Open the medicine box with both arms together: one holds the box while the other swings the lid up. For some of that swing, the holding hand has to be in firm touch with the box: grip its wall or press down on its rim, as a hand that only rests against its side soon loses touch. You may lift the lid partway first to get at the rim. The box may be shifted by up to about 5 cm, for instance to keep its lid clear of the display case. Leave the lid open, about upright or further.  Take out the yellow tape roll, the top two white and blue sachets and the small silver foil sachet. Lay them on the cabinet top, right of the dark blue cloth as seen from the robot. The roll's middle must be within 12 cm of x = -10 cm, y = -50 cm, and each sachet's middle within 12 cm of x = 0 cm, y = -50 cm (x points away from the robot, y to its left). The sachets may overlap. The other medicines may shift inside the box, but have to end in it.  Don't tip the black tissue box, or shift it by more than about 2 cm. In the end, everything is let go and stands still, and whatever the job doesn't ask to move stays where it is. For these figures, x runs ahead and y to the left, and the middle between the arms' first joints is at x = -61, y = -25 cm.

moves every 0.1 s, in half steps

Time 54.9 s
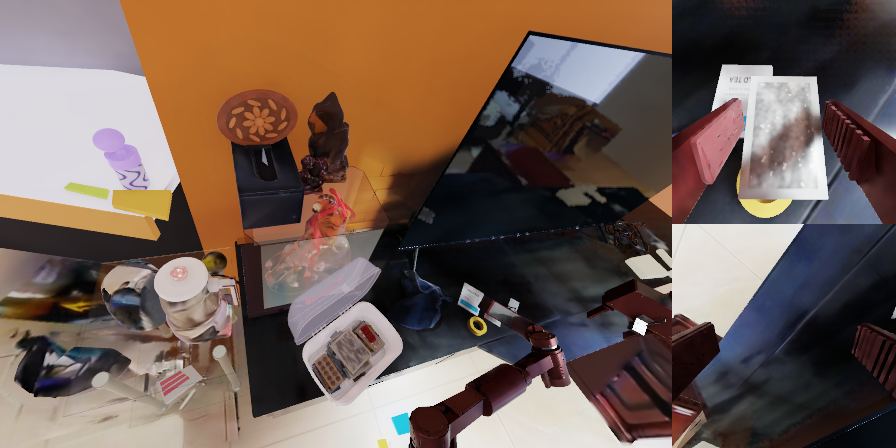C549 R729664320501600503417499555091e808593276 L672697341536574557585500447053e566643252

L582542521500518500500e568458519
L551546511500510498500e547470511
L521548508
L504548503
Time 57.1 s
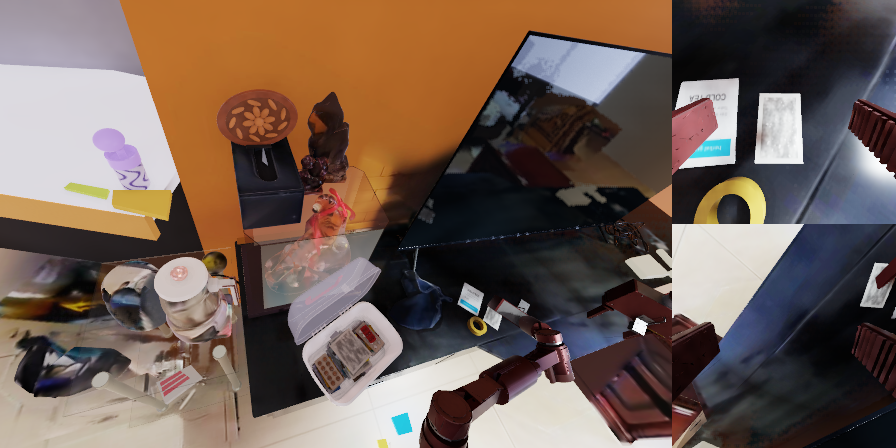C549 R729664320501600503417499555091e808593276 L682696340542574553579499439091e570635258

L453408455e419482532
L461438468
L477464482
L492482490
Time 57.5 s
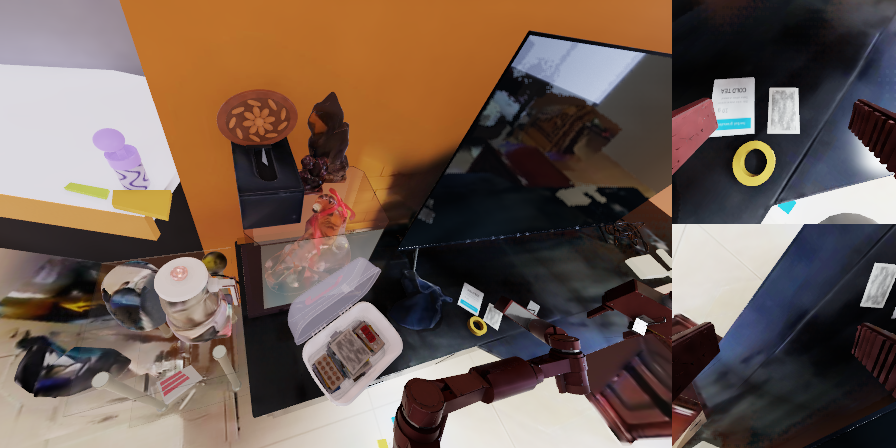C549 R729664320501600503417499555091e808593276 L676685333541574553579500438091e559633262

L498496500
hold
hold
hold
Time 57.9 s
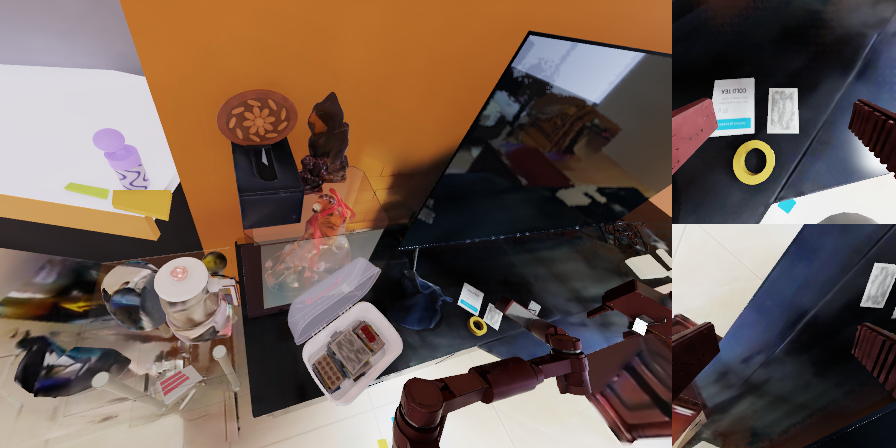C549 R729664320501600503417499555091e808593276 L676684333541574553579500438091e558633262

hold
hold
hold
hold
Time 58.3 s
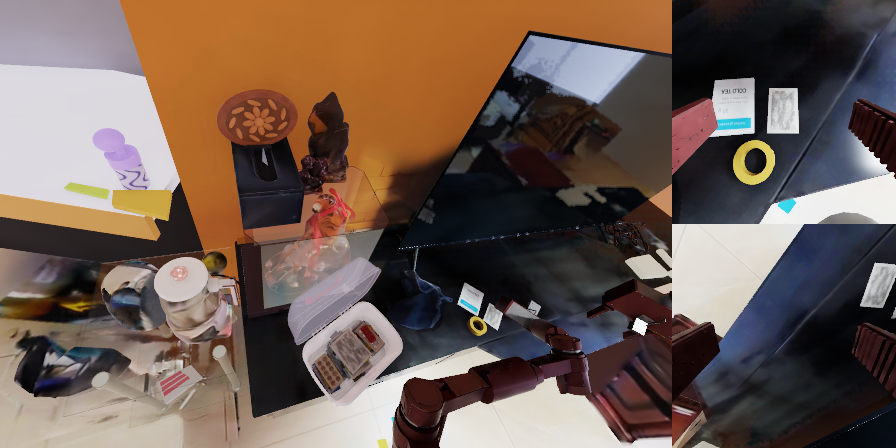C549 R729664320501600503417499555091e808593276 L676684333541574553579500438091e558633262

hold
hold
hold
hold
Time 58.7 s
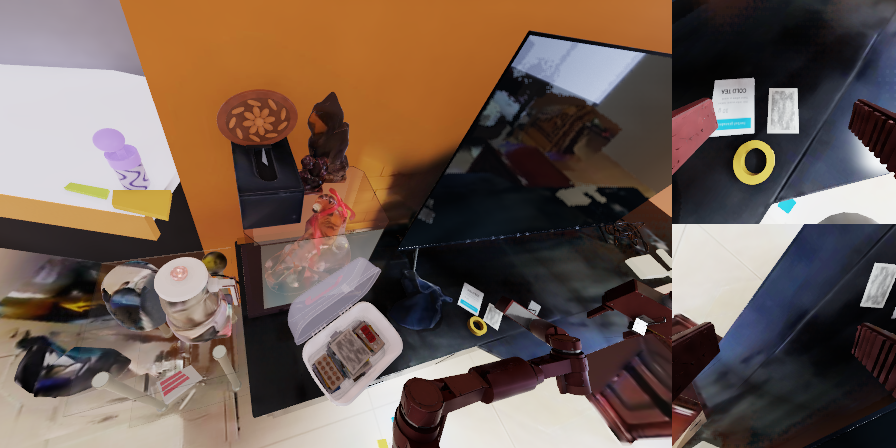C549 R729664320501600503417499555091e808593276 L676684333541574553579500438091e558633262

done
